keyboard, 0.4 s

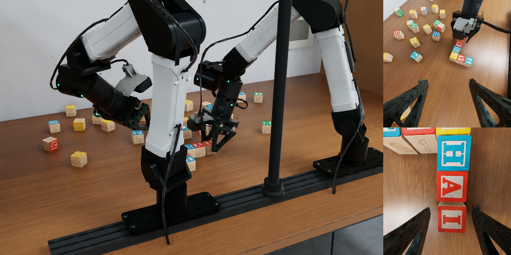R 52 524 1100, -31 93 -17, -43 2 90, 58. L -130 413 991, 48 70 52, 75 -1 -67, 74. Camera 548, 0 39 92, 100 0 0

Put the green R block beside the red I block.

R> a4 r44 w8 i1 j2 z17
